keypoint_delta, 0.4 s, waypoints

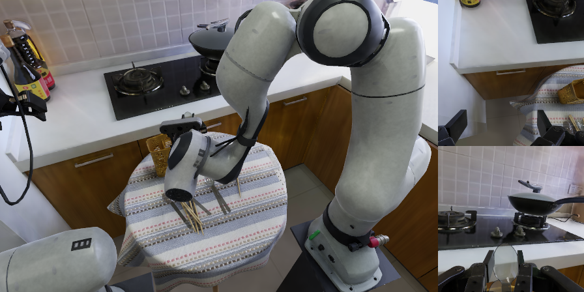R -109 579 681, -1 11 99, 99 -13 3, 33. L -452 379 431, -13 86 49, 95 -4 31, 87. Camera 791, 0 73 68, 100 0 0

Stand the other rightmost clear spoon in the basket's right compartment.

R498525495533493501469502499
